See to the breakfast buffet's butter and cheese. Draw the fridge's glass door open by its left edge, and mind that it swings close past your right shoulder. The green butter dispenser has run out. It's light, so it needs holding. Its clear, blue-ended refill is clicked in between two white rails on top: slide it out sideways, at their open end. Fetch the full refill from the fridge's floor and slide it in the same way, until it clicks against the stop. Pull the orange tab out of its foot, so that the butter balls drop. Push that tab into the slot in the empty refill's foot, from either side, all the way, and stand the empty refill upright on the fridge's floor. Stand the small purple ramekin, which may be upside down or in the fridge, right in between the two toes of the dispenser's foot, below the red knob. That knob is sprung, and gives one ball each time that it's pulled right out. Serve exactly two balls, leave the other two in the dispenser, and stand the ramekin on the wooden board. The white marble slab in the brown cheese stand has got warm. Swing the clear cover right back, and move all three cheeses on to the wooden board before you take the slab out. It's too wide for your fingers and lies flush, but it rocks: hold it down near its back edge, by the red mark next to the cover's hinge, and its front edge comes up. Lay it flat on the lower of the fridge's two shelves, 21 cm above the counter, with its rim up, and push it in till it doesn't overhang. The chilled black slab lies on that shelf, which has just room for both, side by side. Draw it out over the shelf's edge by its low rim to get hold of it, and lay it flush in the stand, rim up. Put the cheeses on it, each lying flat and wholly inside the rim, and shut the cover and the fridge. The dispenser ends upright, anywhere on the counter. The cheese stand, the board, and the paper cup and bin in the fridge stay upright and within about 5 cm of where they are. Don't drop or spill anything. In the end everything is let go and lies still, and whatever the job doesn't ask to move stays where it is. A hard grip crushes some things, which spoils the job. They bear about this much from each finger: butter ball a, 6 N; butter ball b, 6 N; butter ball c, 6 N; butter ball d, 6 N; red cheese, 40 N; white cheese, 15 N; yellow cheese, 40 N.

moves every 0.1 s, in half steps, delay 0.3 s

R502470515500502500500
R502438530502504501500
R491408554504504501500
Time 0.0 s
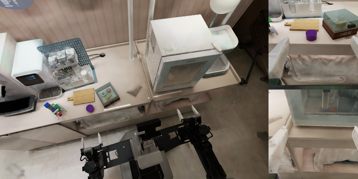C565 R589737330472512595596504528098 L430735281473509596596501527099

R487396569504506499500
R475404582502508499500
R477442554
R444446553501492502500
R426440571503498503500
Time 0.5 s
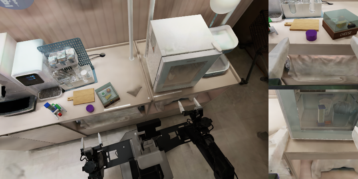C565 R589720341480510597598502520098 L430735281473509596596501527099

R421436588503506503500
R393462580502502501500
R388474573501506502500
R373482562499506502500
R372478556500510500500
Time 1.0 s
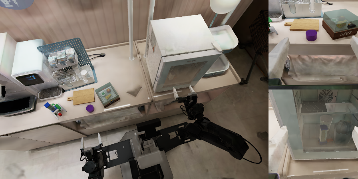C565 R577707358484506599599502516098 L430735281473509596596501527099

R365480544501512502500
R362484534501514502500
R358498517500514500500
R358506502500516500500
R375516501499516502500
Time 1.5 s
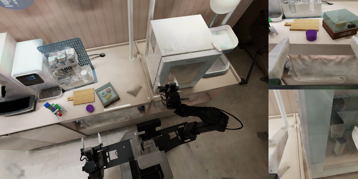C565 R550702372497506600600502503098 L430735281473509596596501527099

R392522507500514500500
R440514544500518500500
R475504576500520500500
R500496598501524502500
R508494600501524502500
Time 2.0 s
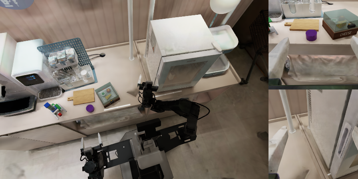C565 R523705375513506599599502487098 L430735281473509596596501527099

R515498573499518502500
R524500546500514500500
R525496523502508501500
R522496512501506502500
R511496505
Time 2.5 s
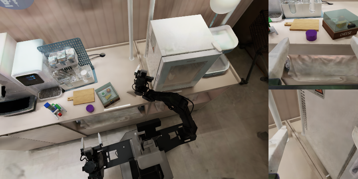C565 R523706394529506595596501471098 L430735281473509596596501527099

R504498501
hold
hold
R502496501
R502496501
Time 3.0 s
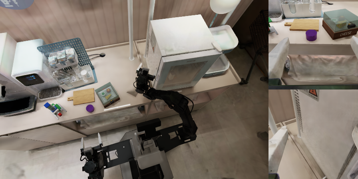C565 R526705396533506594594502467098 L430735281473509596596501527099

R502496501
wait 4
R506500502
R512498501500502500500
R516498496
R515500490
R517500482500500500500
R519500476
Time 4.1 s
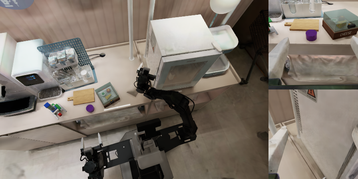C565 R527705397533506594594502467098 L430735281473509596596501527099

R520498472500502500500
R520496472502502501500
R515496469502498501500
R516496465499496502500
R517496461499496502500
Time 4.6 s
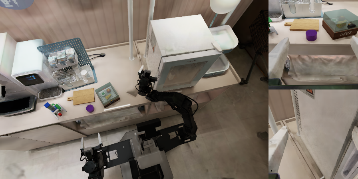C565 R529705392529506595596501470097 L430735281473509596596501527099

R518494457500494500500
R520496452501494498500
R523496448502492501500
R524496442501490502500
R528496437501488502500
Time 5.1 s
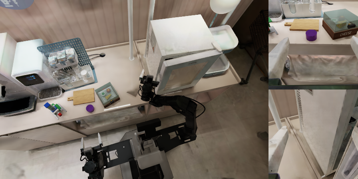C565 R530705383522506597597501478097 L430735281473509596596501527099

R531496434499488502500
R533496432499486502500
R535494433502484501500
R537496434502484501500
R537496435501484502500
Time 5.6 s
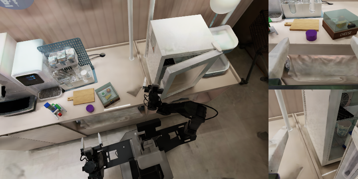C565 R533705369509506599600503490097 L430735281473509596596501527099

R536496437499484502500
R529496454499488502500
R523496469499492502500
R514500485
R506500493
